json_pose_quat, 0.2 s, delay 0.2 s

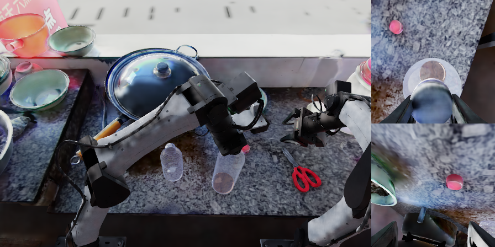R 347 -309 142, 32 46 -82, -94 25 -23, 62. L 221 -106 250, 13 -38 -92, -94 -33 1, 34. Camera -116 9 791, 60 2 -80, 2 -100 -1
{"right": {"position": [0.347, -0.309, 0.142], "rotation": [0.285, -0.606, 0.738, 0.081], "gripper": 0.062}, "left": {"position": [0.221, -0.106, 0.250], "rotation": [0.121, 0.800, -0.564, 0.163], "gripper": 0.034}}

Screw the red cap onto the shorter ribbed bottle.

{"right": {"position": [0.347, -0.308, 0.142], "rotation": [0.286, -0.606, 0.738, 0.082]}, "left": {"position": [0.221, -0.104, 0.248], "rotation": [0.121, 0.801, -0.563, 0.164], "gripper": 0.062}}
